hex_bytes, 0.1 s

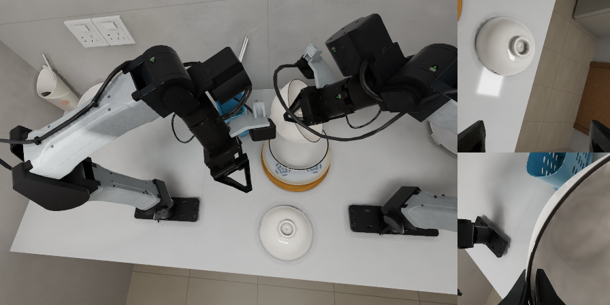R 57 457 278, -68 70 20, 71 57 41, 7. L -48 452 151, 40 78 -48, 22 -59 -78, 74. Camera 727, -15 90 40, 99 16 0

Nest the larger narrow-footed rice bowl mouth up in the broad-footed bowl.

7E380A82A75A79878FFFF80585686B8787848AB3CC
